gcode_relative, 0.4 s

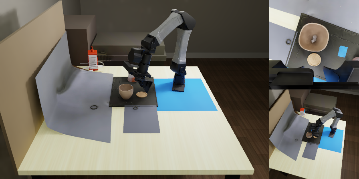R 183 174 49, 22 16 -96, 51 -86 -2, 70. Camera 1 1437 723, 16 -87 -47, -98 -19 0

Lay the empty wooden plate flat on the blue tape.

G91 G1 X6.9 Y4.8 Z-14.4 A-0.8 B0.2 C0.0 S74.0
